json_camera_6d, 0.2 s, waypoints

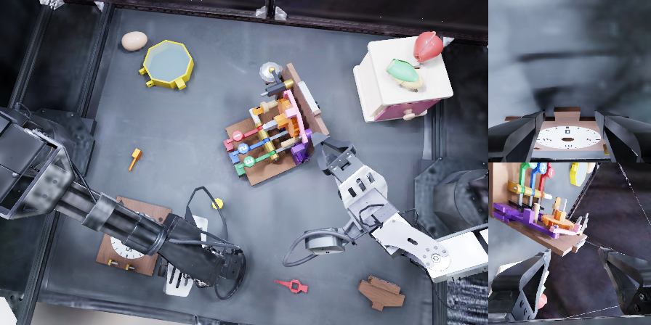R 130 -21 506, -45 -62 65, -49 -43 -75, 67. L -163 182 684, -47 9 88, -23 95 -22, 53. Camera 718, -1 -23 -97
{"right": {"position": [0.130, -0.021, 0.506], "rotation": [-0.747, 0.655, 0.113, -0.494, -0.432, -0.755], "gripper": 0.067}, "left": {"position": [-0.163, 0.182, 0.684], "rotation": [0.854, 0.309, 0.419, -0.234, 0.947, -0.222], "gripper": 0.053}}

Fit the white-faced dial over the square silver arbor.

{"right": {"position": [0.130, -0.021, 0.506], "rotation": [-0.748, 0.654, 0.111, -0.491, -0.434, -0.755], "gripper": 0.067}, "left": {"position": [-0.169, 0.180, 0.688], "rotation": [0.843, 0.318, 0.435, -0.240, 0.944, -0.225], "gripper": 0.054}}
